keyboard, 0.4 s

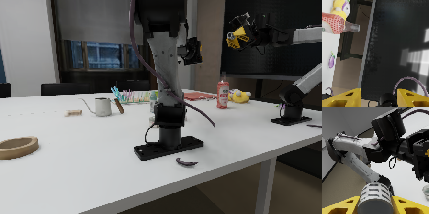R 280 -130 710, -89 1 -45, -40 45 80, 26. L 170 -71 786, 63 5 77, -10 -98 15, 32. Camera 219, 0 21 98, 100 0 0

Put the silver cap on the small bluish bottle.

R> a1 f1 l1 x11 L> d20 r15 s36 k5 e9 l5
